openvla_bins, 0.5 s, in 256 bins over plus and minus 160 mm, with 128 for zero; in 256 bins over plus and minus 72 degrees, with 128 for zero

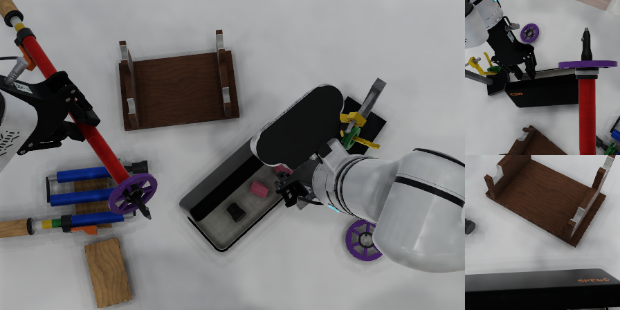R 77 20 901, -24 -5 97, 77 -61 16, 25. L -155 -32 755, 49 14 86, -66 71 26, 15. Camera 924, 0 -26 -97

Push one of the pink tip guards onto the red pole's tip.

125 128 142 128 128 128 105 128 128 128 128 128 128 0
